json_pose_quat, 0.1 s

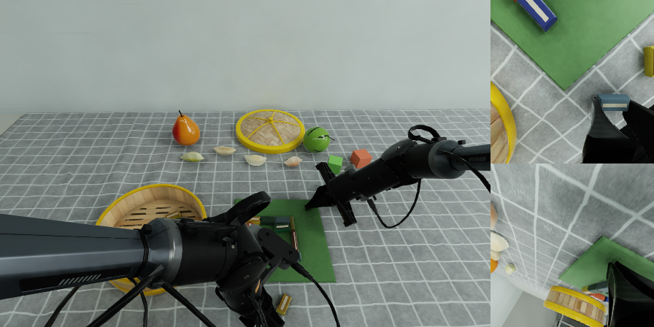R 382 -130 19, 10 60 -79, -89 -30 -34, 0. L 170 23 21, 6 -5 -100, -70 -71 0, 30. Camera 4 27 507, 73 -1 -68, -1 -100 0
{"right": {"position": [0.382, -0.130, 0.019], "rotation": [0.295, -0.796, 0.512, 0.128], "gripper": 0.000}, "left": {"position": [0.170, 0.023, 0.021], "rotation": [0.013, 0.924, -0.380, 0.036], "gripper": 0.030}}

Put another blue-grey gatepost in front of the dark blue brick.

{"right": {"position": [0.381, -0.131, 0.017], "rotation": [0.292, -0.798, 0.512, 0.128]}, "left": {"position": [0.192, 0.018, 0.035], "rotation": [0.011, 0.956, -0.290, 0.038], "gripper": 0.025}}
